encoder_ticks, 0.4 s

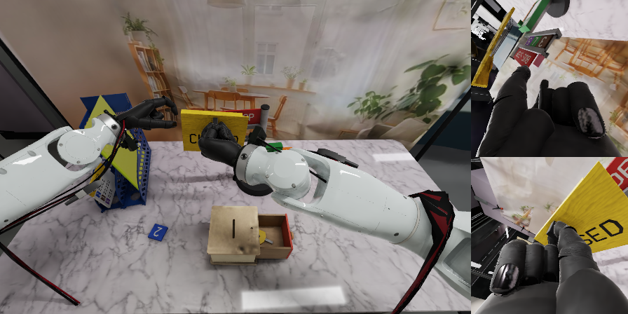R joints -38 -50 21 -113 -145 -17 1, 509 42 371, 95 9 -31, 5 -99 -13, 9, tips 25 -127 192, 22 -149 190, -3 -121 122, 12 -123 89, 27 -118 103. L joints 39 -33 -31 -84 -14 -16 -2, 587 168 338, 10 -96 -25, 100 9 2, 36, tips -17 113 219, -22 157 201, -22 118 121, -8 119 114, 8 117 107. Camera 90 -12 704, 68 0 -73, 0 -100 0
1620,1475,2286,757,402,1852,2055,9,25,-127,192,22,-149,190,-3,-121,122,12,-123,89,27,-118,103,2492,1675,1694,1095,1887,1867,2026,36,-17,113,219,-22,157,201,-22,118,121,-8,119,114,8,117,107

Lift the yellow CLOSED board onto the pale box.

1518,1452,2343,693,502,1872,2195,0,25,-128,192,22,-149,190,-3,-121,122,12,-123,89,27,-118,103,2492,1675,1694,1095,1887,1867,2026,35,-17,113,219,-22,157,202,-22,118,121,-8,119,114,8,117,107
